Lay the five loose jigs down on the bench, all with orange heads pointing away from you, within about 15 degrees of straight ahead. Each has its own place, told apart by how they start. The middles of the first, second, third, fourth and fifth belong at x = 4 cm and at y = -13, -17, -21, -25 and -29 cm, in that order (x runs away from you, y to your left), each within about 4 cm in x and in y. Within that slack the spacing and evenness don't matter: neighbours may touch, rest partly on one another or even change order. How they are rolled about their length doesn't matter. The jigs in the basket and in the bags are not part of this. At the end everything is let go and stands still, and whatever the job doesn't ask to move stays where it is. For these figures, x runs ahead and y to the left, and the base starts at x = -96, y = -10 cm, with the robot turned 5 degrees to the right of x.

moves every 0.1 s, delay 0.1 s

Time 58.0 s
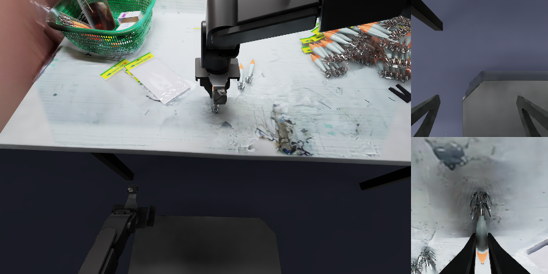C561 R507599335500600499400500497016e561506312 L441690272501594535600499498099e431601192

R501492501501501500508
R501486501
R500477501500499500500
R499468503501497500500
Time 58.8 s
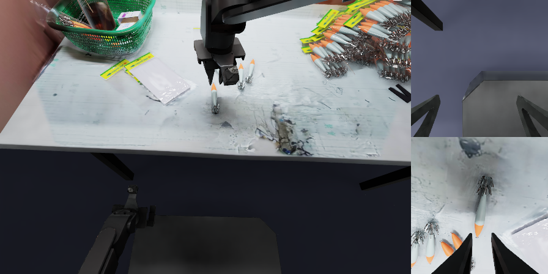C561 R508588341499600499405499468024e562496310 L441690272501594535600499498099e431601192

R519505528500485499500
R514512519501493499500
R506515505499496499500
R504514501e507521503
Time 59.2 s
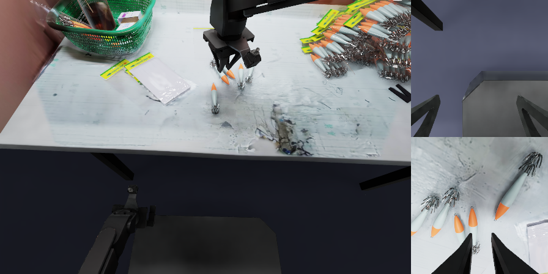C561 R513589350498600501412499453024e565497310 L441690272501594535600499498099e431601192

R502509500e508517503
R497507496498502502500
hold
hold
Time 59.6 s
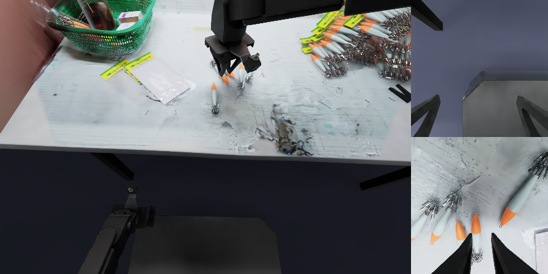C561 R514592350500600500412500453024e567502310 L441690272501594535600499498099e431601192

hold
R502502501
R505505503500501500500
R505509504
R505514503e507518502
R505518500e507522502
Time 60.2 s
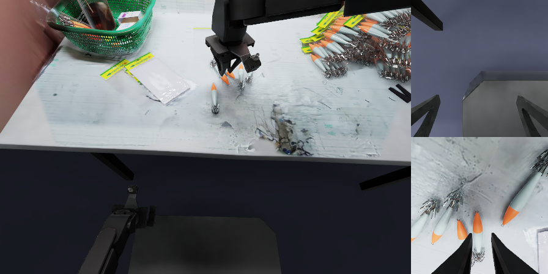C561 R515593351500600501412501453024e567503310 L441690272501594535600499498099e431601192

R501520497498502502500
R501513501
R499508504
R495505510
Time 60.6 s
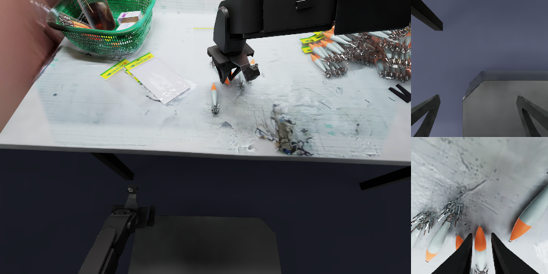C561 R516599351500600499411499455024e568510311 L441690272501594535600499498099e431601192

R492503514
R489502513e489512502
R490501510e491511502
R493504503
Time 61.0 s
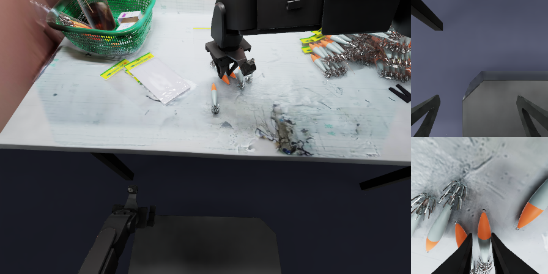C561 R514599356500600501411500455024e565511312 L441690272501594535600499498099e431601192

R497503501
R496502499
R496502498
R496502498
R496502498
R497502499
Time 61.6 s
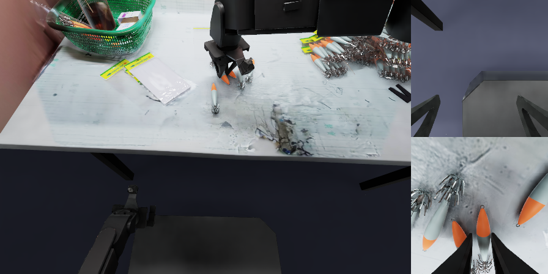C561 R513599356500600500411500455024e565513312 L441690272501594535600499498099e431601192

hold
hold
hold
hold
R500499500500500500476
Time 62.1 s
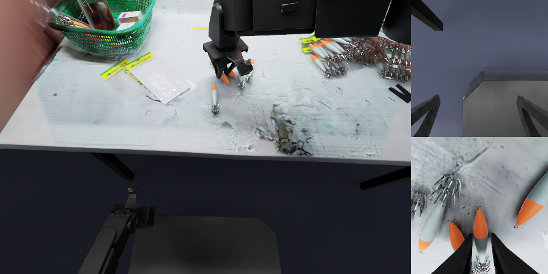C561 R513600356499600500411500455024e564513312 L441690272501594535600499498099e431601192

R500499500500500500476
R500499500500500500486
R500499500500500500486
R500491500500500500486
R500484500
